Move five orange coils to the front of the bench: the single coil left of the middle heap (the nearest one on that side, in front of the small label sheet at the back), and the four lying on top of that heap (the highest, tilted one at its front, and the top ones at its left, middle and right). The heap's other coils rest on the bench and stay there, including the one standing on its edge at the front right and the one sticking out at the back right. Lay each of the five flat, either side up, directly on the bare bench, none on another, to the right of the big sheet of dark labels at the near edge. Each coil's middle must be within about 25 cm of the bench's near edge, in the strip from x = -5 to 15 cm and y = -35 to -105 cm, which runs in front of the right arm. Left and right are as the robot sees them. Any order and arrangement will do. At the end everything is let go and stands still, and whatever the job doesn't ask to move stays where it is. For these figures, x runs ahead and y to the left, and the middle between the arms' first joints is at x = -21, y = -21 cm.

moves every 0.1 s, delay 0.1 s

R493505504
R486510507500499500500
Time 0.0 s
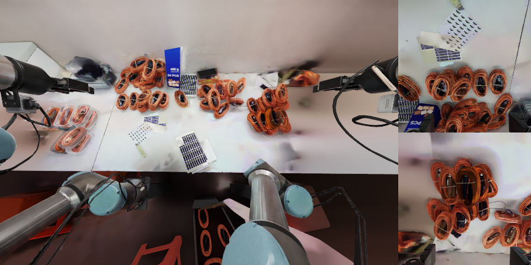C568 R613586325501587550400502499088 L391588326501588548400500502088

R467524518500497500500
R450537527500496500500
R433550537500494500500
R421559543501493500500
R413564547501492500500
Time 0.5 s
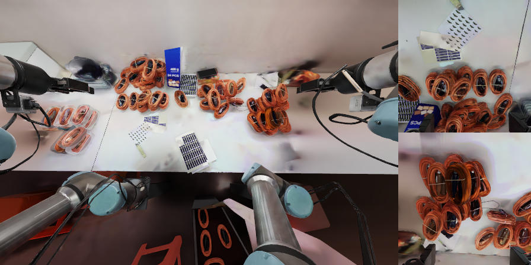C568 R600596332499587550400502495088 L391588326501588548400500502088

R408567548501492500500
R406568549501492500500
R405569549501492499500
R404570549501492499500
R404570548501492499500
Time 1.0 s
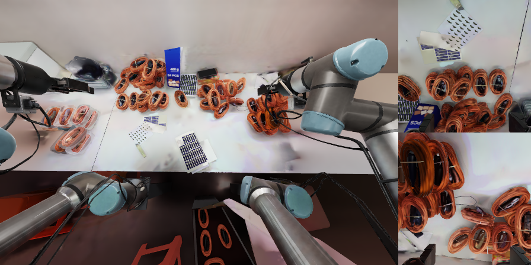C568 R570618349495586550401502486088 L391588326501588548400500502088

R404571548501492500500
R405571549501492500500
R409574550500493500500
R412576553501494500500
R422579553500496500500
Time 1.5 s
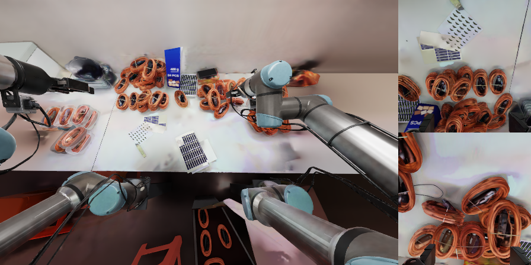C568 R545637362491586550402503479088 L391588326501588548400500502088

R430581553
R445569544
R458557536
R473538524
R484523514
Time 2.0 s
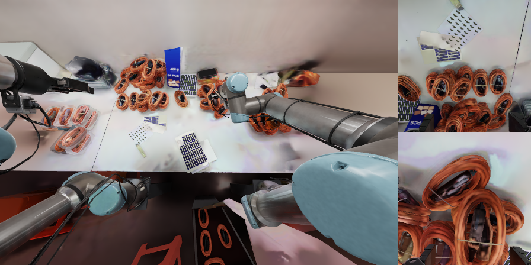C568 R527658375490586549403503476088 L391588326501588548400500502088

R492512508
R496505504
R498502502
hold
hold
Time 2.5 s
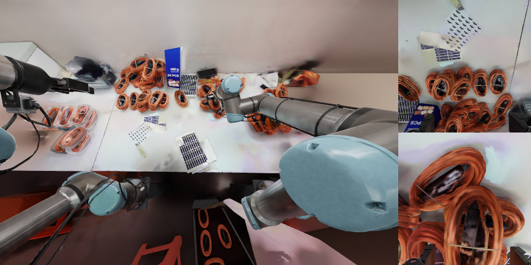C568 R525661377490586550403503476088 L391588326501588548400500502088

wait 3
R498506502497499503500
R496512504494498507500
R495521508494498507500
R495527512495499505500
R495529513497499503500
R495528514
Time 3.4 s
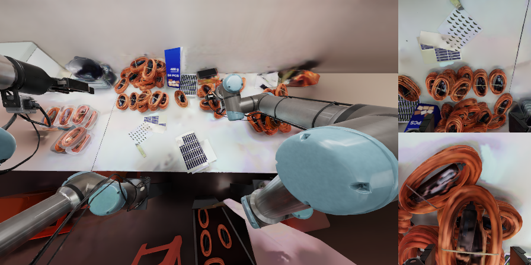C568 R524666379485588546403497475088 L391588326501588548400500502088

R497520511
R498513507
R499507504500500501460
R500503501500500500460
R501500500500500500460
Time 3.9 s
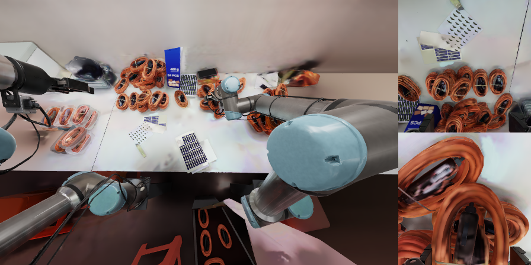C568 R523670382485588545403496475083 L391588326501588548400500502088

hold
R501492500500500500460
R501485500500500500460
R500486500500500500460
R500487500500500500460
